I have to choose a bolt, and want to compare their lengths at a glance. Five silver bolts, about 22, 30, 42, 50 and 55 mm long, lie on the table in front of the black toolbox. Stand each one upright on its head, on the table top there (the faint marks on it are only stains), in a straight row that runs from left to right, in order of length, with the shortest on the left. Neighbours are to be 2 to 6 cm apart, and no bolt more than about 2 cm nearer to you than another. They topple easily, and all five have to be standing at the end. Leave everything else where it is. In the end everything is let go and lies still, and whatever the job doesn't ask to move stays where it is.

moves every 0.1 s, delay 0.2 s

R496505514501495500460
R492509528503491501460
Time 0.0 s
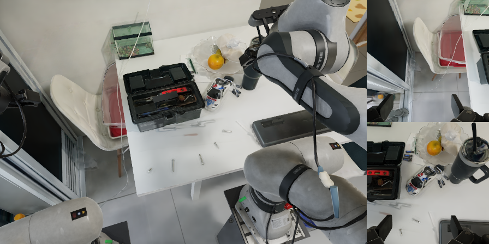C556 R562643408488590543597500526089e590590263 L388637360486586549596500527089e449592220

R491511531503490501460
R492520529503484502460
R494526525504479502460
R497531517506475503467
R499535510507473504476
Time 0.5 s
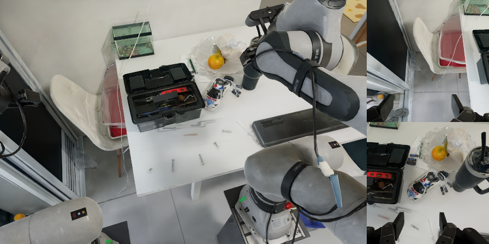C556 R560648416481588544592501538049e594586269 L388637360486586549596500527089e449592220

R501539503508473504485
R501541498509472505495
R502543493509473505500
R502544491508473505500
R500531493507480504500
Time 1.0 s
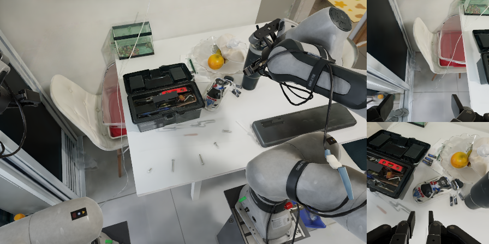C556 R562665417460583539573503569024e606586276 L388637360486586549596500527089e449592220

R500530492507481504500
R502532492507481504500
R502531492506483504500
R503535491506483504500
R504538490506482504500
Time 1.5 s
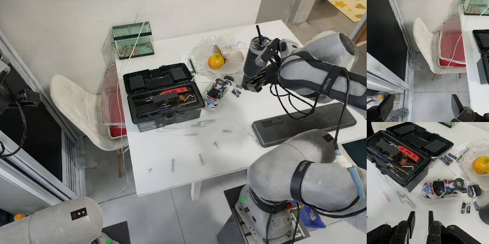C556 R563678412446578532554503584024e616590280 L388637360486586549596500527089e449592220

R505540490505482503500e527511521
R506543489504482503500
R507544489504483503500
R509545490504483503500
R509535494503487502500
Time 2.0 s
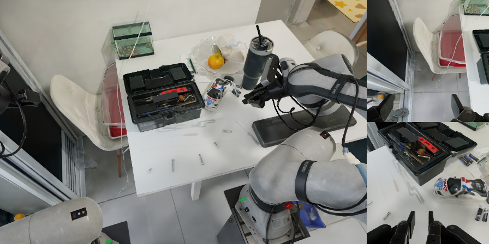C556 R563692407437574524538503593024e623593285 L388637360486586549596500527089e449592220

R510536494502488501500
R510539493502488500500
R511543491502487500500
R510536493502489500500
R509533495502492500500e516511522
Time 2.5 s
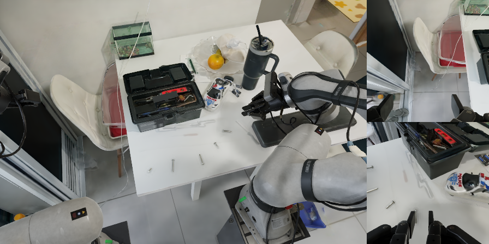C556 R564707402430570514522502597024e631596294 L388637360486586549596500527089e449592220

R508529497502495499500
R508527498502496499500
R506523499502497499500
R506519501502497499500
R506516502502498499500
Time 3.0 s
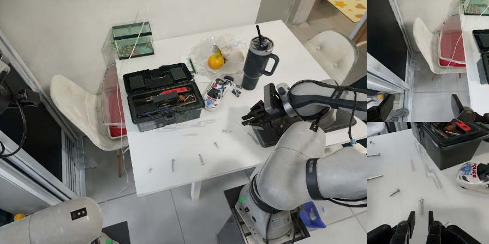C556 R566716399428569510517503598024e635598300 L388637360486586549596500527089e449592220

R506515502503498498500
R505514502503498498500
R505513502503498499500e507509505
R505513502502498499500e508510505
R505510503
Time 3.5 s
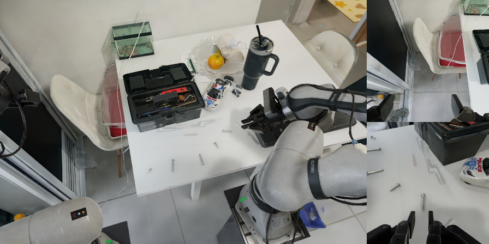C556 R566721397428569509515503599024e637600303 L388637360486586549596500527089e449592220

R503507505
R501504506
R501502507
R501502507
R501501507
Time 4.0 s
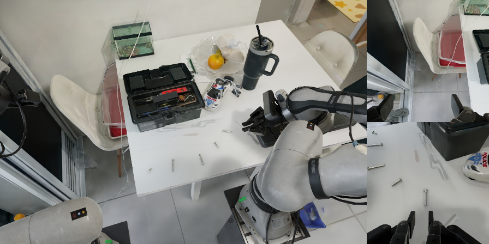C556 R567722397429570508514503599024e638601303 L388637360486586549596500527089e449592220

R500501506
R499500505
R499499504
R499499502
hold
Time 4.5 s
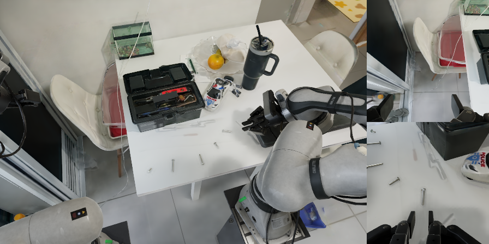C556 R567723398429569509514501599024e639602304 L388637360486586549596500527089e449592220

hold
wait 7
R490502499
R480504499
R469507499
R464509498
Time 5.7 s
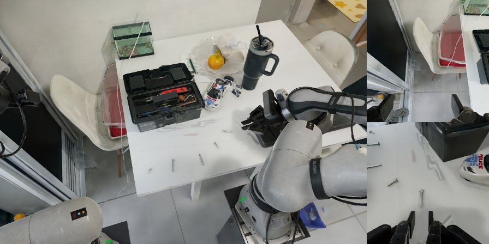C556 R566723399428569510514500599024e640603305 L388637360486586549596500527089e449592220

R472508497
R478511497
R485513498497501499500
R487514498497502499500
R490512498497502499500
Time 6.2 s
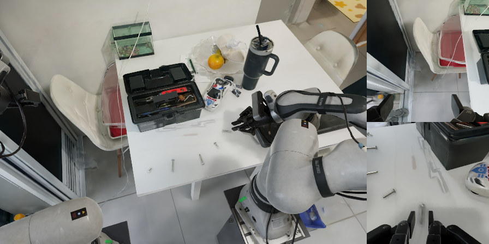C556 R556726399428568510512499599024e642604314 L388637360486586549596500527089e449592220

R493511499498502499500e504507514
R496510499e504508510
R498508500
R499506502
R498505504
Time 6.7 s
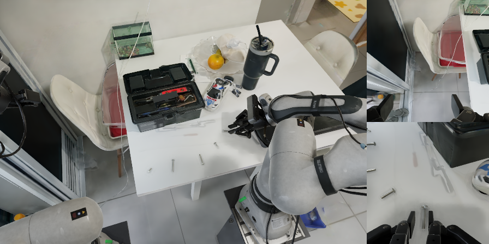C556 R554730398429570509512500599024e643605319 L388637360486586549596500527089e449592220

R498505504
R498504505
R498504505
R498503505
R498503504
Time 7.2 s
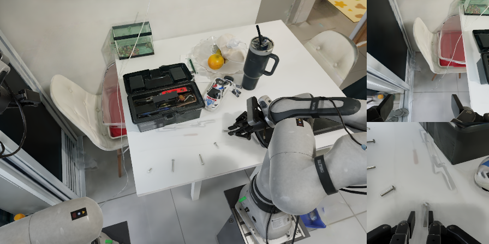C556 R554732398429570509512500599024e644606320 L388637360486586549596500527089e449592220

R498503504
R498502504e505510501
R498502505e505510500
R498501505
R497500505
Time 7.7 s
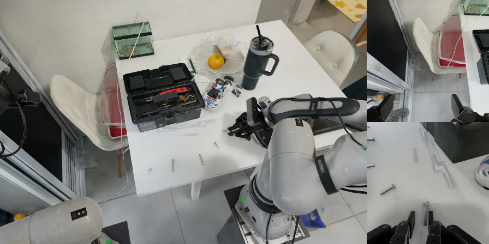C556 R554733398429570509512499599024e644607321 L388637360486586549596500527089e449592220

R498500504
R498500504
R499500503
R499500502
hold
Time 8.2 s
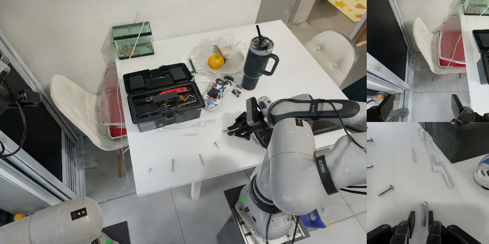C556 R553733399429569510514500599024e645609321 L388637360486586549596500527089e449592220

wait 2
R500501499
R500502499
R500503499
R501503500
R501502500
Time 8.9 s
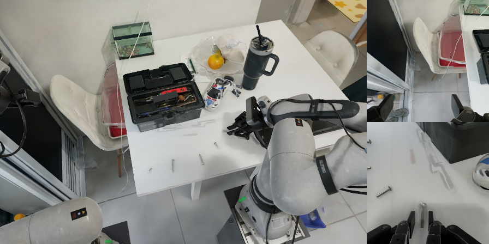C556 R553733399428569510514501599024e645609321 L388637360486586549596500527089e449592220

R501502500
R501502500
R501502500
R501502500
R501502500
R501502500
R501502500
R501502500
R501502500
R501502500
R501502500
R501502500
R501502500500500499475
R501501500500500499475
R501501500500500499477
R502501501500500499487
R503482500500500499495
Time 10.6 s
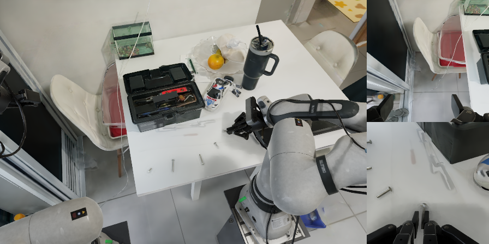C556 R552733399428569509514501599004e645609320 L388637360486586549596500527089e449592220

R503465500
R503466499
R503473494
R502486488
R500492486
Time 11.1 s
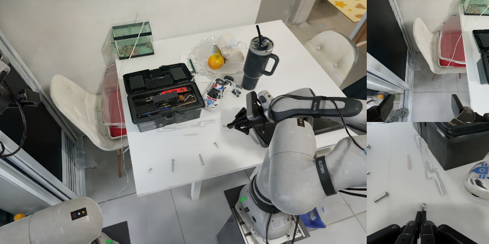C556 R553727402429569511514499599004e644608318 L388637360486586549596500527089e449592220

R499493487
R499494487
R500495489
R502497491
R502499495
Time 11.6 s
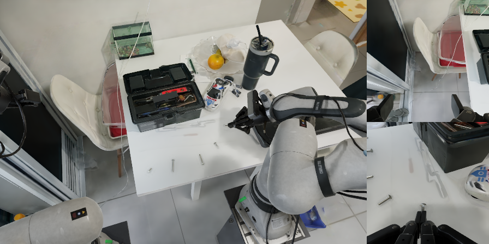C556 R553725400428569510514501599004e643606315 L388637360486586549596500527089e449592220

R501500498
hold
hold
R499500503
R499500503
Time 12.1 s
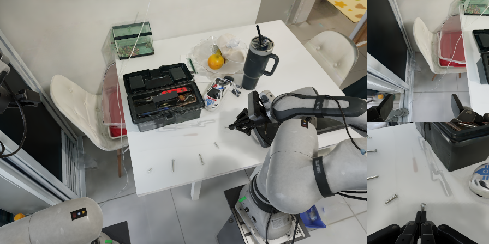C556 R553725398429570509514502599004e642604313 L388637360486586549596500527089e449592220

R499500503
R499500503
R499500503
R499500503
R499500503
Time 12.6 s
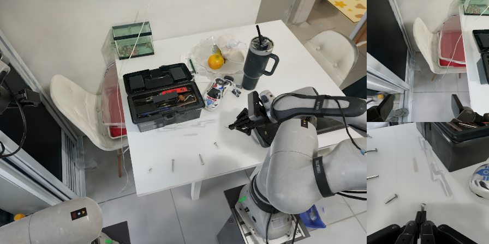C556 R553724398429570509514501599004e641602314 L388637360486586549596500527089e449592220

R497495502500496494496
R495489501499491487496
R492487499499487481496
R491489494497485475496
R490495489497484471496
R489499486498484469496
R489503485500485469496e441445535
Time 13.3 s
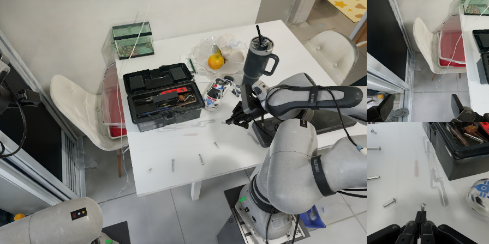C556 R547717401442581500497497600004e633593321 L388637360486586549596500527089e449592220

R490504486501486469496e440451531
R491505487503486469496
R490504489504486470496
R489505491506486471496
R489505493507486471496
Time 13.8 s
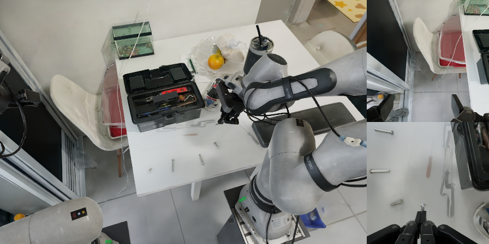C556 R540714398467594494478498598004e618579330 L388637360486586549596500527089e449592220

R489505497509486471496
R488504500510487471496
R487504502512487472496
R486504503513487473496e431483509
R485504504514486474496
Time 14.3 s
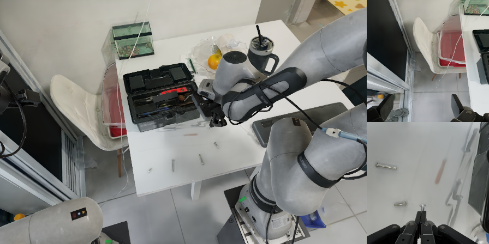C556 R531714394496600499458499591004e598569336 L388637360486586549596500527089e449592220

R484504505515486475496
R483504506517487476496
R482504507518487477496
R481505507519487477496
R480506507520486478496
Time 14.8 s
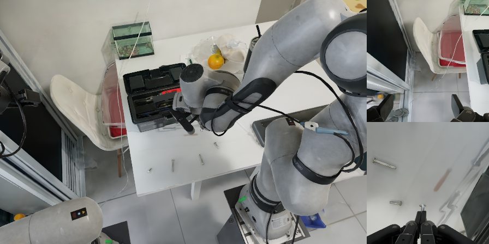C556 R522714392521597515441500581004e576565337 L388637360486586549596500527089e449592220

R480507508522486479496
R479508509523486480496
R480511510524486481496
R479512510524486482496
R482517511521488486496
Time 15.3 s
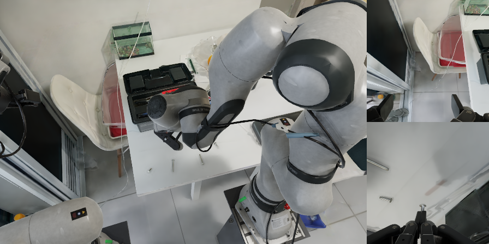C556 R512716391536585539426501567004e554567332 L388637360486586549596500527089e449592220

R485520511518491490496
R489520512515494493496
R492518512512496495496
R493515510510497496496
R495514509507498498496
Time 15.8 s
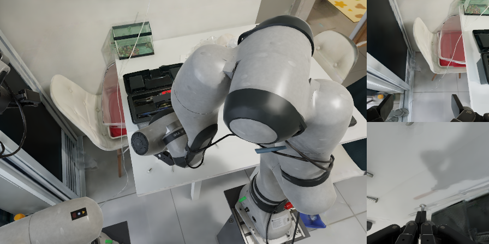C556 R507721391541571557419501558004e534572324 L388637360486586549596500527089e449592220

R497513507505499500496e480513497
R499512506504499501496
R501511505503500502496
R502511505503500502496
R502511506503500502496
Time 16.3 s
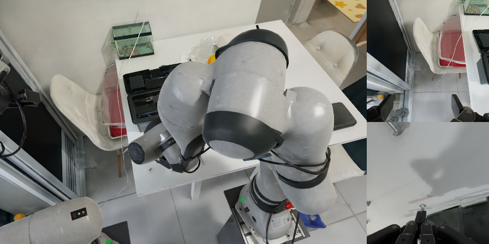C556 R505725392542568560417501556004e527577321 L388637360486586549596500527089e449592220

R502511506503500502496
R502509506
R502508506
R502506506
R502506505
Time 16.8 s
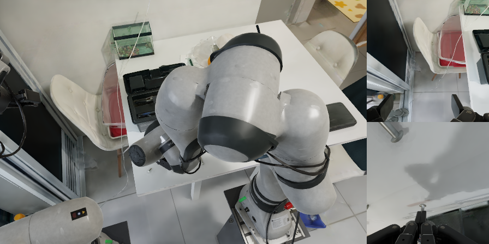C556 R505726392542567561417501556004e525578320 L388637360486586549596500527089e449592220

R502505505
R502505504
R502503503
R501502501
hold
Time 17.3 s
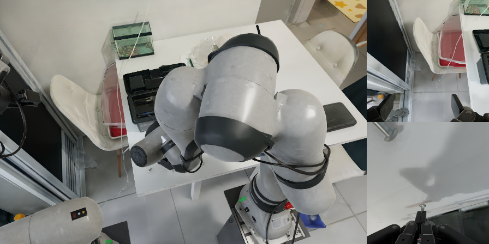C556 R505727393541567562417499556004e524578321 L388637360486586549596500527089e449592220

hold
hold
hold
hold
R500499500499500500521
R500499500499500500521
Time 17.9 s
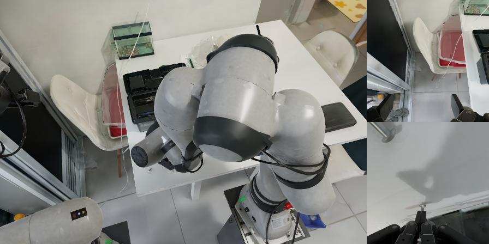C556 R505728393541567562417498556004e524579321 L388637360486586549596500527089e449592220

R500499500499500500519
R500499500499500499511
hold
hold
hold
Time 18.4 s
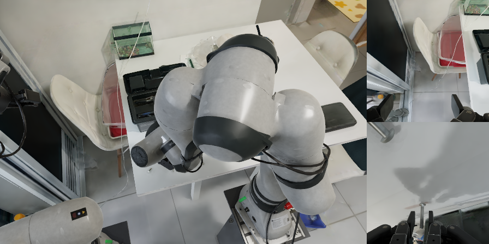C556 R505728394541567562417498556025e524579321 L388637360486586549596500527089e449592220

hold
hold
hold
hold
R501500498
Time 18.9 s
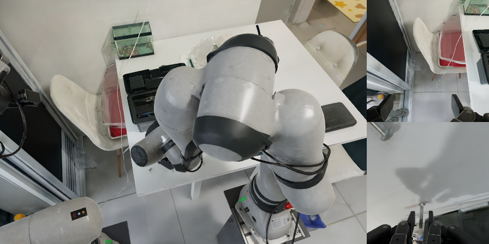C556 R505728394541567562417499556025e524579321 L388637360486586549596500527089e449592220

R498493494
R495487489
R489469478501497501500
R484452468501493500500
R483450458500488501500
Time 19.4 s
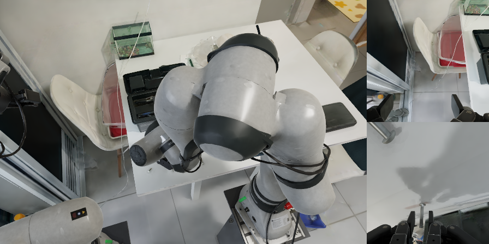C556 R503725392541567562417499555025e528576321 L388637360486586549596500527089e449592220

R486456450499485501500
R492466450498484501500
R495477452499481501500
R494485453500479500500
R496491461500481500500
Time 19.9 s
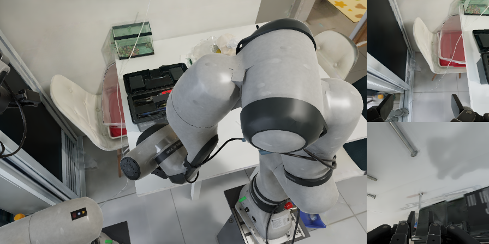C556 R495713377530568566409499542025e540570320 L388637360486586549596500527089e449592220

R495500461501480500500
R494505464501480501500
R495509467501481501500
R496515473500484502500
R498518480500488503500
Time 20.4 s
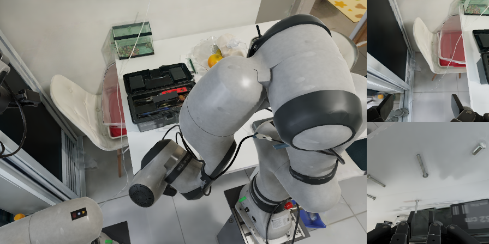C556 R491713362514569571402502517025e546567319 L388637360486586549596500527089e449592220

R499520486501491503500
R499520490501493503500
R499519491501494502500
R499518492501495502500
R499516493502496502500
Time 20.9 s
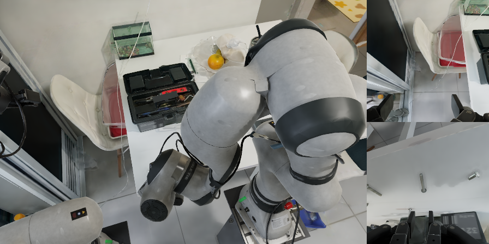C556 R490718358506570571400501508025e544568317 L388637360486586549596500527089e449592220

R498515493502496503500
R497515493502496503500
R497514494501496503500
R497511495501497503500
R497508497502498503500
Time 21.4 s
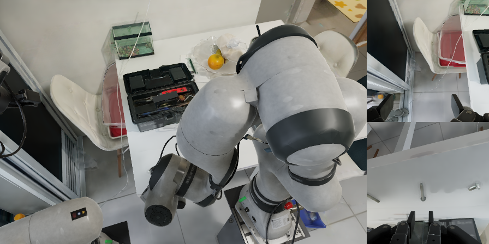C556 R490721356504570571400501504025e541569315 L388637360486586549596500527089e449592220

R497506497502498503500
R497506497502498503500
R497505498502498503500
R498505498
R499504499
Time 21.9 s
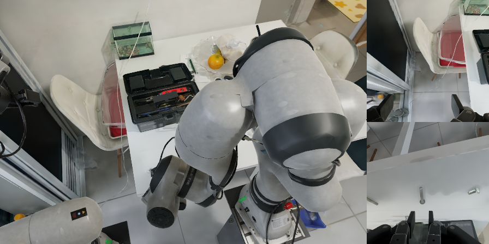C556 R489722355502570572400500503025e540570313 L388637360486586549596500527089e449592220

R499502500
R499501501
R499499502
R499499502
hold
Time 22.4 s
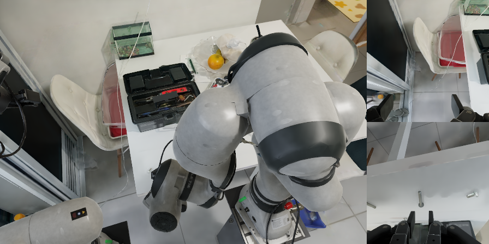C556 R489723355501569573400498502025e538571312 L388637360486586549596500527089e449592220

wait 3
R503504502
R506509504
R507514505
R508518505
R507517504
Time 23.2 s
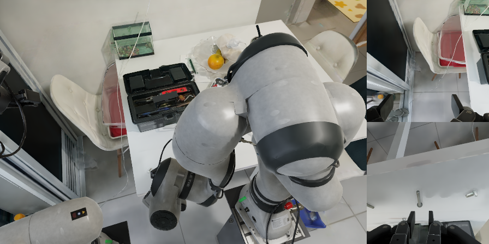C556 R489725356500569572400498502025e537572311 L388637360486586549596500527089e449592220

R505516503
R502514502
R500511502
R499510502
R499509502
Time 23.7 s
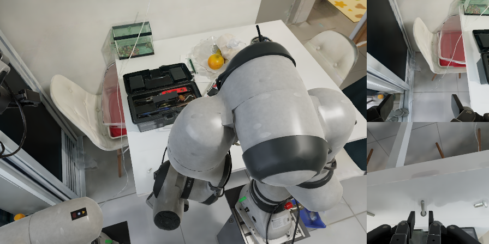C556 R491730356500569572400499502025e533574309 L388637360486586549596500527089e449592220

R499508501
R500507501
R500506501
R500505501
R500505501
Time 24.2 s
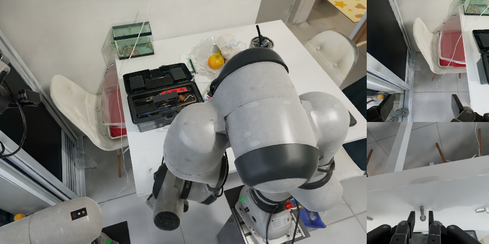C556 R491731357501569572400499502025e531575308 L388637360486586549596500527089e449592220

R500505500
R500505500
R500504500
R500504500
R500503500
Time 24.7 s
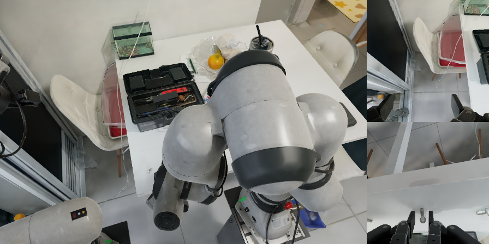C556 R491732357501569572400499502025e530576308 L388637360486586549596500527089e449592220

R500503500
R500502500
hold
hold
hold
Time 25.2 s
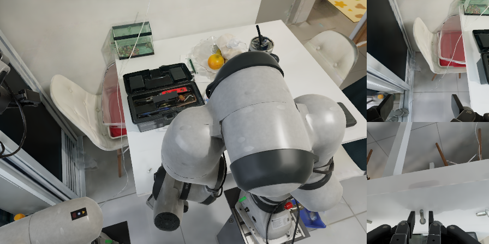C556 R491732357500569573400498502025e529576307 L388637360486586549596500527089e449592220

R500501501499501499475
R500500501499501499475
R500500500499501499478
R500501500499501499487
R501483499499500499495
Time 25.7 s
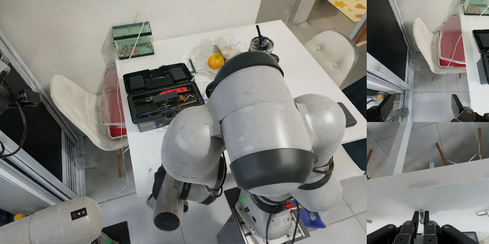C556 R491732357501569573400498503004e530576308 L388637360486586549596500527089e449592220

R502466500
R503467500
R505470500
R511478500
R514485501500502497496
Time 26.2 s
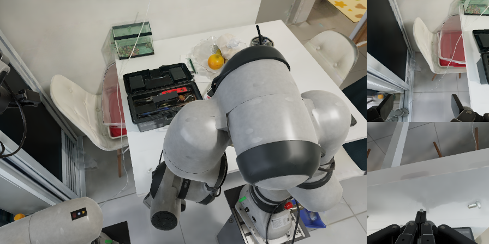C556 R487727356499569572400497501004e533574310 L388637360486586549596500527089e449592220

R514488501500502497496
R513489501500501497496
R510490500
R506492499
R503494499
